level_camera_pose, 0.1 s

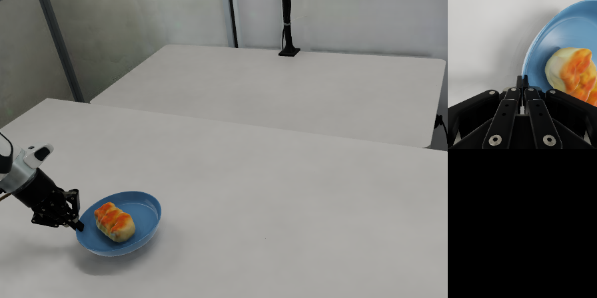R -426 677 760, 41 91 4, 91 -41 6, 3. Camera 736, -7 55 83, 99 13 0
R394669440541591504591459506003

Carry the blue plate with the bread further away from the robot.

R393667441541591503591459507000
